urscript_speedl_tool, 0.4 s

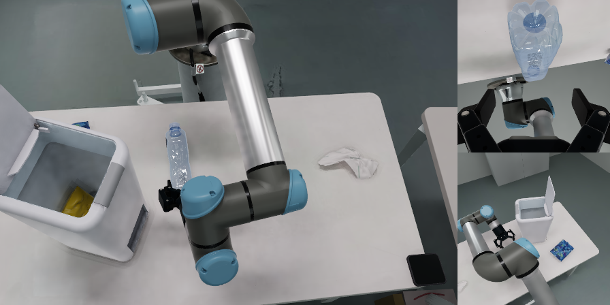R -86 894 378, -26 58 77, -96 -20 -18, 88. Camera 994, 2 89 46, 100 -2 0

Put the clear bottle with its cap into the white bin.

speedl(in_tool([0.080, 0.000, 0.103, 0.00, 0.00, 0.00]), a=5)
rq_move(0)
